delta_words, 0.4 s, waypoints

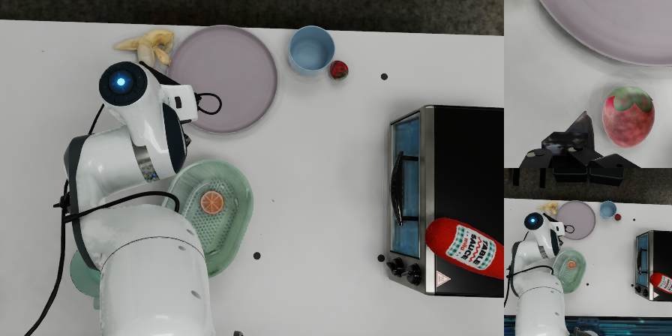R -165 971 169, 0 100 -1, 82 0 -57, 71. Camera 1013, 3 100 9, 100 -3 0

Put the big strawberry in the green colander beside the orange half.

R down 26 away 4 tipaway 0 close 40
